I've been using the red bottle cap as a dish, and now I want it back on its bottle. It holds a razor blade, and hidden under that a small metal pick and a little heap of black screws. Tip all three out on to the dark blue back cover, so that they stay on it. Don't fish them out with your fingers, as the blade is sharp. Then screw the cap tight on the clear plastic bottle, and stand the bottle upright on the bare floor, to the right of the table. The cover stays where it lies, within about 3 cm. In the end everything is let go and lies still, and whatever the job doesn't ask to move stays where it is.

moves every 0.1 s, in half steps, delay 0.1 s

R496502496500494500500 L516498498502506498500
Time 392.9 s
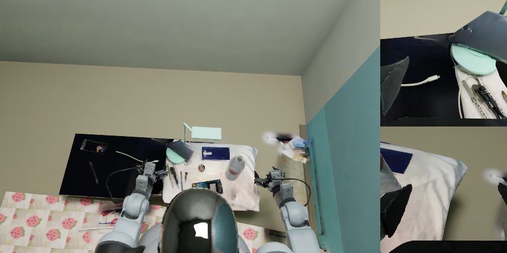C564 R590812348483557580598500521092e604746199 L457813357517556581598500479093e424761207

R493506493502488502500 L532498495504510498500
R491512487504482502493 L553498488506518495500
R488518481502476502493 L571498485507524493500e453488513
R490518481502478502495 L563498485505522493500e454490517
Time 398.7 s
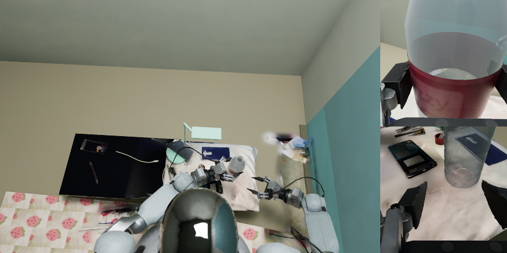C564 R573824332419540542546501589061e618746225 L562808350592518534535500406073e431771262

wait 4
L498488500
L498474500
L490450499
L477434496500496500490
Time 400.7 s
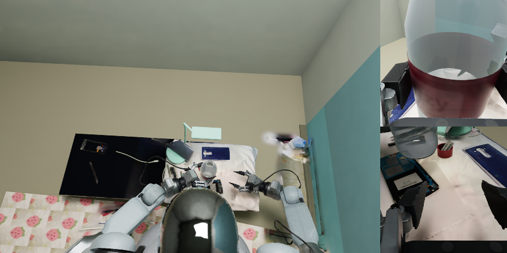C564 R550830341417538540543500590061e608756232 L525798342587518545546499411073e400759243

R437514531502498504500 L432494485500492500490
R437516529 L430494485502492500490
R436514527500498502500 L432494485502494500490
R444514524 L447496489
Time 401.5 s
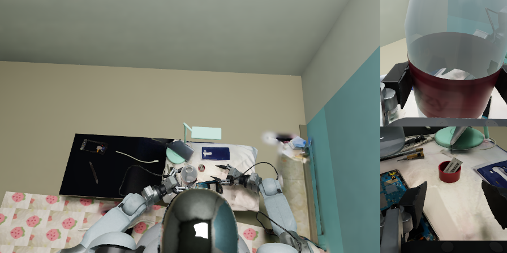C564 R528835350414535538541500591061e597764243 L503797337584518551552499415073e389748232

R483506510500498500500 L486496499
R487506507 L492496499
R489504507 L494496503
R488504505 L496496502
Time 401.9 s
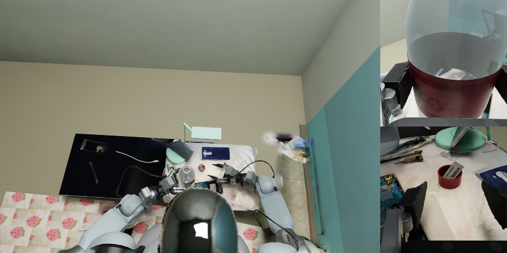C564 R525836352414534537540500592061e595765245 L501797336584518552553500415073e387746231

R488504505 L496496500
R488504505 L496496500
R492504503 L496496500
L498496502
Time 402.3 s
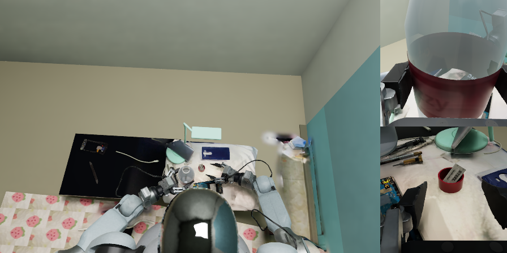C564 R522836353414534537540500592061e594765246 L501797336583518552553500415073e387746231

L500496502
L500496502
L500496502
L500496502
L500496502
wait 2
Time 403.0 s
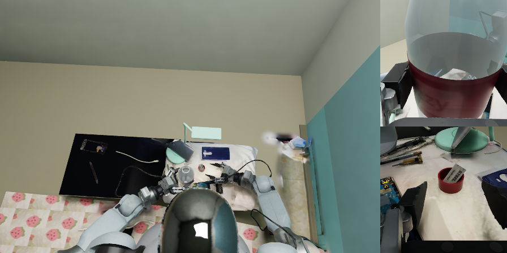C564 R522836353414534537540500592061e593765246 L500797336583518552553500415073e387746231

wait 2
R494504503
R488510505
R477514506
R471518507
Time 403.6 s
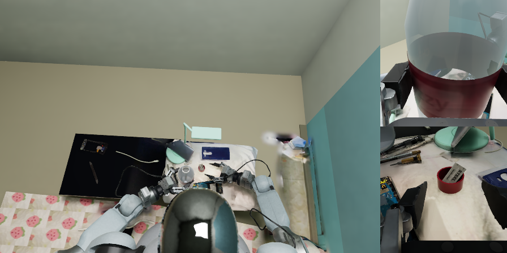C564 R521838354414535537540500592061e592766247 L500797336583518552553500415073e387746231

R480512504
R485510506
R485512510
R483508506
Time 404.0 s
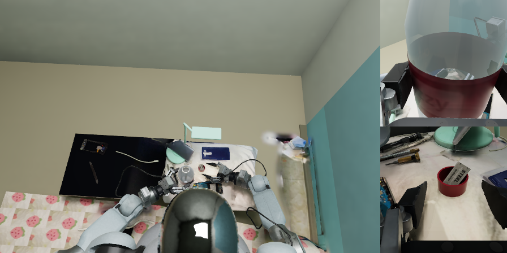C564 R517840355414535537540500592061e590767249 L500797336583518552553500415073e387746231

R486506503
R490508505
R486506505
R486506505
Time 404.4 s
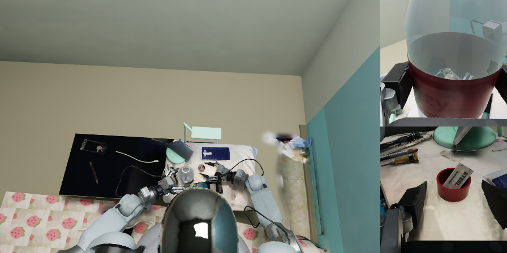C564 R514842356414535537540500592061e587768251 L500797336583518552553500415073e387746231

R488506503
R488506505
R492504503502500502460
R496502500502500502460
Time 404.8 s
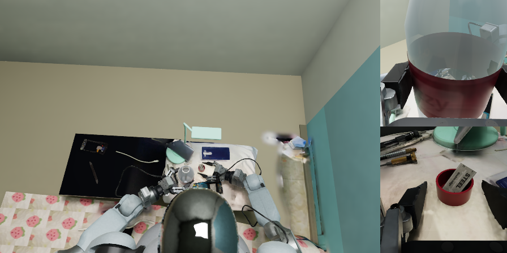C564 R512843357414534537540500592057e586768253 L500797336583518552553500415073e387746231

R500502498500500500460
R500500500500500500465
R500500500500500500465
R500498500500500500465
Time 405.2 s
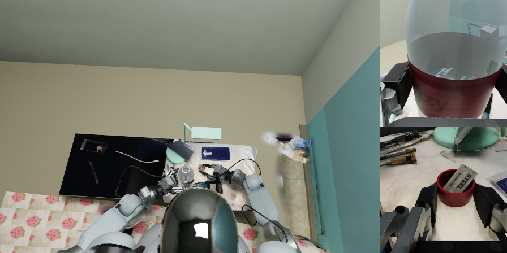C564 R512844357414534538540500592036e585768253 L500797336583518552553500415073e387746231

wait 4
R500492500
R500484500
R505472506504498498490
R509466511507496493490
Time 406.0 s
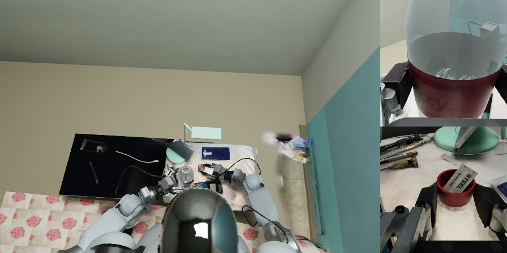C564 R511842357414534537540500592036e586768252 L500797336583518552553500415073e387746231

R517474526517492486490
R522484538522488480490
R525494546526486475490
R527496549527486473490
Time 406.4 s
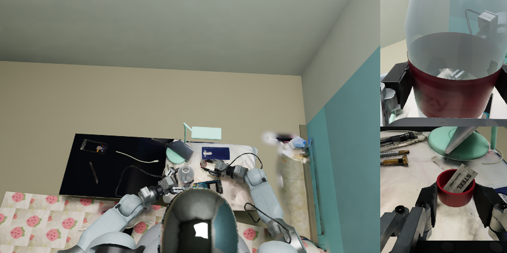C564 R515838362416540536533485593036e590766255 L500797336583518552553500415073e387746231

R527500547525486473490
R529500545526486475490
R529500547528486475490
R529502545525488473490
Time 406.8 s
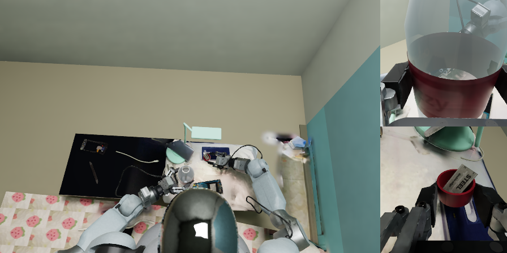C564 R520838372420549536518462591036e592763262 L500797336583518552553500415073e387746231

R527500545525488473490
R524498540524488477490
R517498528516490484490
R516502520511494487490
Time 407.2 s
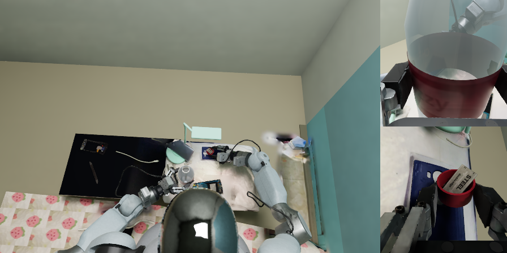C564 R525838380426555539503445583036e594761268 L500797336583518552553500415073e387746231

R514502521511494489490
R512500519511494491490
R512500517509496491490e514486517
R509502513507496491490e514486515
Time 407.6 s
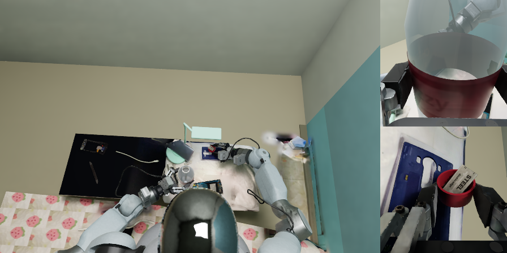C564 R527838384429558540495439579036e594759271 L500797336583518552553500415073e387746231

R509502507503496494490
R507500507504496496490
R509502509505496493490
R509502511507498493490
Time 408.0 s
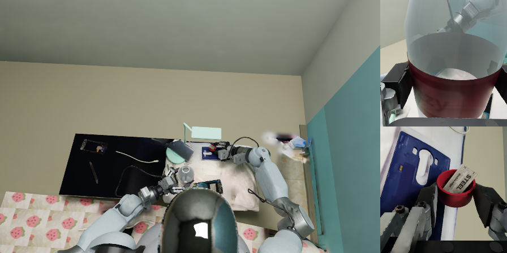C564 R528838386431560541490436576036e596758273 L500797336583518552553500415073e387746231

R505500508
Re507494505
Re507494505
hold
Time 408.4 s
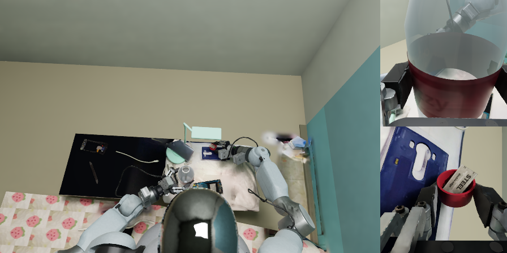C564 R529839387432560542488435575036e596757273 L500797336583518552553500415073e387746231

hold
hold
R504500504504496496490
R505500508507490491490
R503500506512484483490
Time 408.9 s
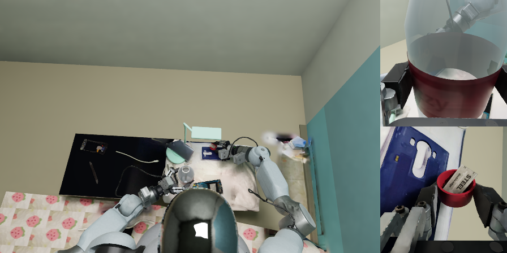C564 R529839387432561541485434573036e597756274 L500797336583518552553500415073e387746231

R500500502518478478490
R494498499522474478490
R494496499522474478490e522476518
R494498497520474478490e522472522
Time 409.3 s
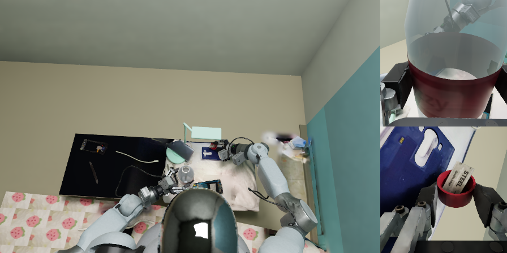C564 R530839388436565540464429560036e599754277 L500797336583518552553500415073e387746231

R494500497520472478490
R493500495520472478490
R493500495518472478490
R494500497518472480490
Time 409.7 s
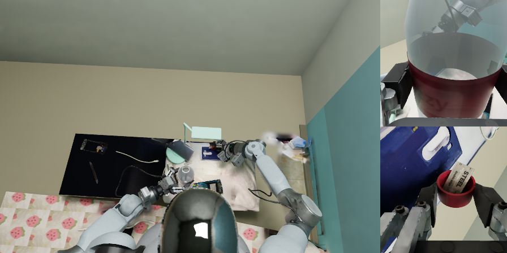C564 R529839387439570537443429541036e602749281 L500797336583518552553500415073e387746231

R492498499518472480490e515468527
R495500494518470480490e517464530
R497502494518468480490
R497504494518468482490
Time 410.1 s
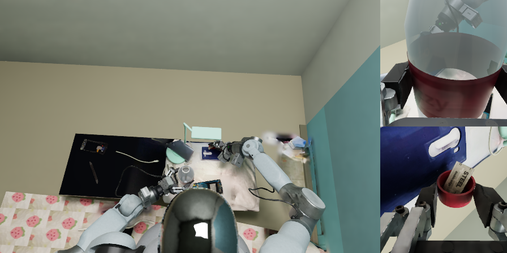C564 R528839387442574535427434518036e604744285 L500797336583518552553500415073e387746231

R495504494518468484490
R497502494519468486490
R500500496519470486490e509466527
R502500496519470488490e511462529
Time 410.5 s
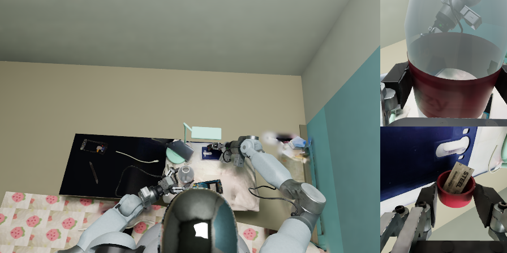C564 R526839386443575532419442491037e605740289 L500797336583518552553500415073e387746231

R501500494521468486490
R501502494521468488490
R499500494521468490490
R502500496521468488490
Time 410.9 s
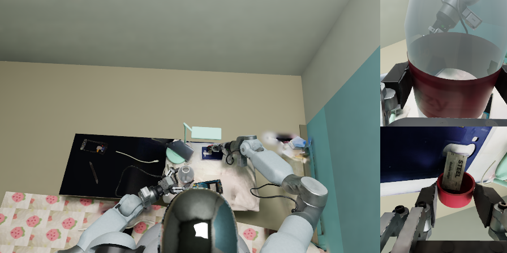C564 R526839385442575530420453464037e607734293 L500797336583518552553500415073e387746231

R504502496521468488490
R502500498521470488490
R502502498521470488490
R500500496521468490490
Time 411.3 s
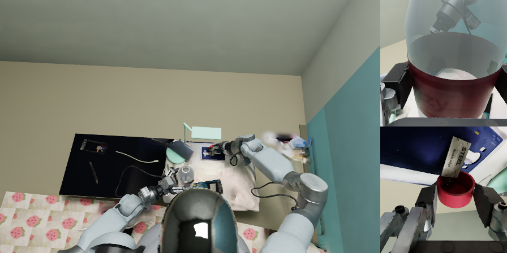C564 R526839384441576529427467440037e607731296 L500797336583518552553500415073e387746231

R500500496521468490490
R500500498521470490490
R498500496523472492490
R499500494526474499490
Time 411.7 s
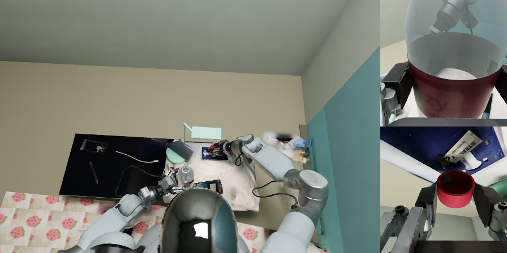C564 R526839383441575528441483421037e607729298 L500797336583518552553500415073e387746231

R501500490527474507490
R509504491529478509490
R511508491529480509490
R509508491531482511490
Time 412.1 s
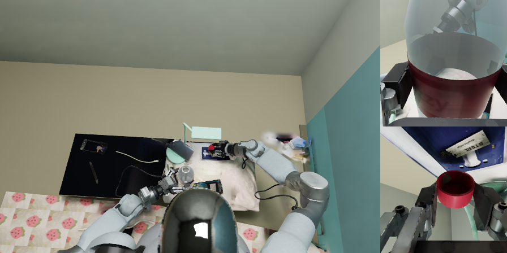C564 R526837382431565532458499409037e608730296 L500797336583518552553500415073e387746231

R509506493531482509490
R507508493531484509490
R504504498533484509490
R506504495529490511490
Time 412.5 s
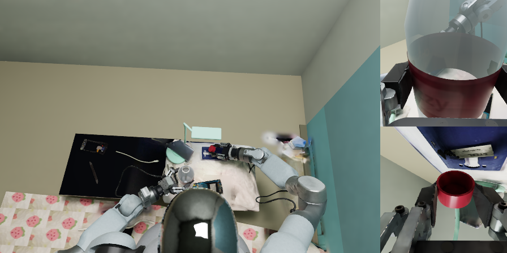C564 R526837381422552536470519407037e607734294 L500797336583518552553500415073e387746231

R506502499523494512490
R506496499510502517490
R506488503498510522490e487542469
R508486501494512523490e489554449
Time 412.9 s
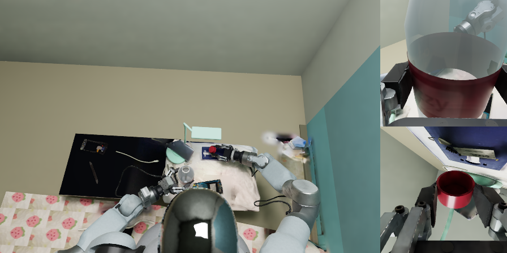C564 R527835380416538539470527409037e603740291 L500797336583518552553500415073e387746231

R506482503495514525490
R505482508496512523490
R503486506498510516490
R503492506497508510490
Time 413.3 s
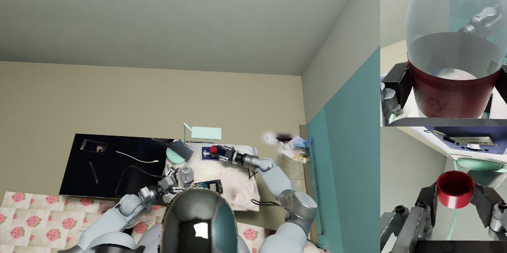C564 R528832380414527544460519410037e600749283 L500797336583518552553500415073e387746231

hold
hold
hold
hold
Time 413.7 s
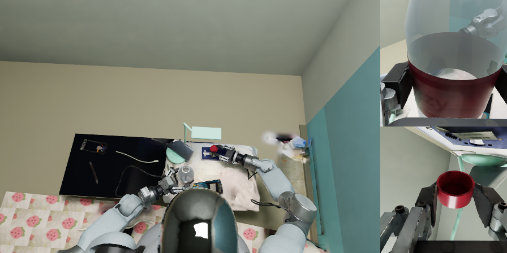C564 R528832381414525545458517411037e600750281 L500797336583518552553500415073e387746231

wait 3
R500486500
R500470500
R505446489502500502490
R508432479502500504490
R507436473503498506490e547490449
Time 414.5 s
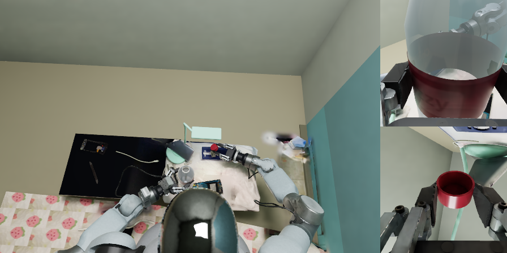C564 R529825380415524546457516411037e606748278 L500797336583518552553500415073e387746231

R507436467501500508490e538494442
R512436463501502510490
R518436456501502510490
R509456471503502506490
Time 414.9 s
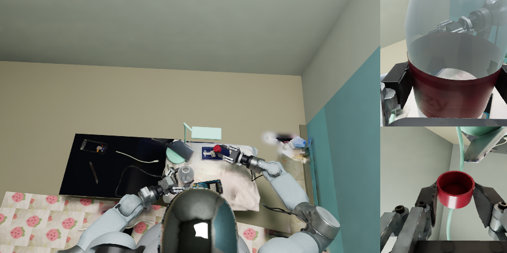C564 R532813373414520547455514412037e615745267 L500797336583518552553500415073e387746231

R507458469503500506490 L504500500
R512448461501500508490e525490449 L506500499
R521440456501502510490e530484437 L508500499
R513456469501502508490 L506500499
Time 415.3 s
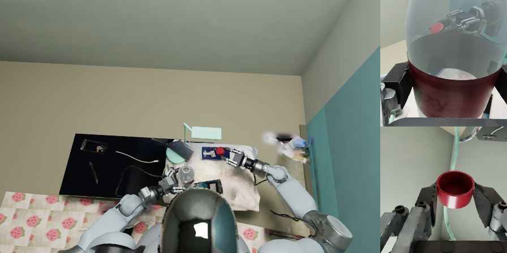C564 R534804366413515548454512412037e621741259 L501797336583518552553500415073e387746231

R509456469501500506490 L522500498498502496490
R512446465501502508490 L538500498497504494490
R520440456503502508490e526474445 L546502497495506494490
R509460467503500506490e512490457 L528504497
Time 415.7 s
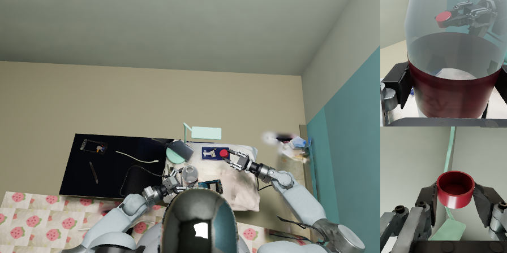C564 R537794360414510549451510413037e626737251 L506796336585516550551497414073e390749232

R509458469501500506490 L536502498498504496490
R514448462501502508490 L552504497497506494490
R519440454501502510490 L564502495497508494490
R509460467501500506490e510484461 L538504496498504496490
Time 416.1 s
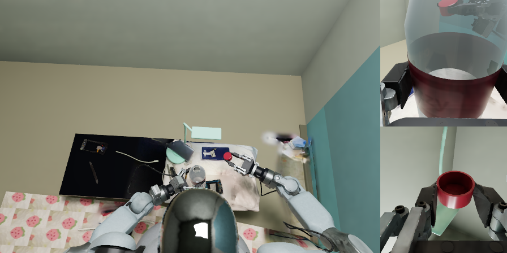C564 R540785353414505551450507414037e630732243 L515796336587514547548494413073e395754235

R509460469501500506490e508486459 L540502498498504496490
R514444464501502510490 L550506497495506494490
R517440454501502508490 L562502496497508494490
R509460469 L538506498498506496490
